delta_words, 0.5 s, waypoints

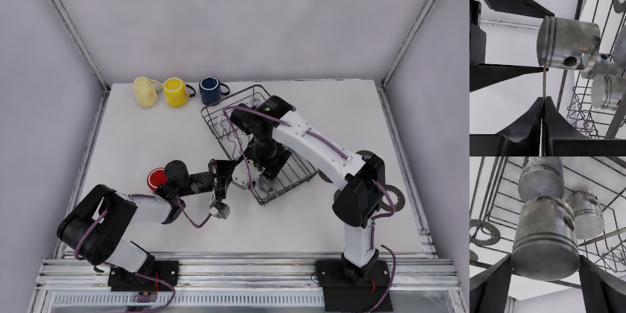R 76 765 437, 0 100 0, -84 0 55, 59. L -10 769 420, 98 1 18, 2 99 -14, 2. Camera 954, -3 86 51, 100 3 0

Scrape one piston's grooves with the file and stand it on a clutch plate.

R right 8 up 1 away 10 ccw 1 close 41 L left 6 down 1 away 6 tipnear 1 ccw 1 close 2
